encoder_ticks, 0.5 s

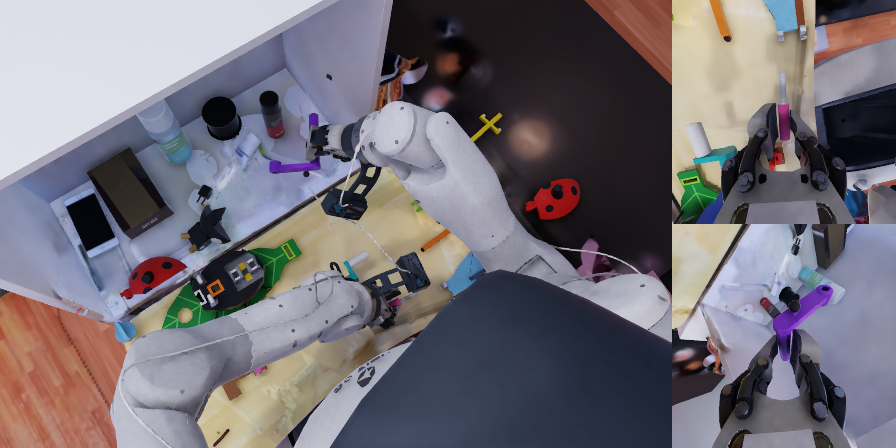R joints -75 -72 81 -113 126 -57 -81, 490 -165 282, 56 33 -76, 42 68 60, 16. L joints 25 -97 38 -74 21 -8 -18, 213 -154 56, -16 -51 -85, -98 18 8, 15. Camera 131 39 1150, 25 -17 -95, -57 -82 0
1192,1231,2968,765,3477,1397,1131,16,2331,941,2476,1212,2282,1957,1845,15

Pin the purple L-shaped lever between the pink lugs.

1192,1231,2968,765,3477,1397,1131,0,2312,1123,2400,1070,2150,1914,1871,0
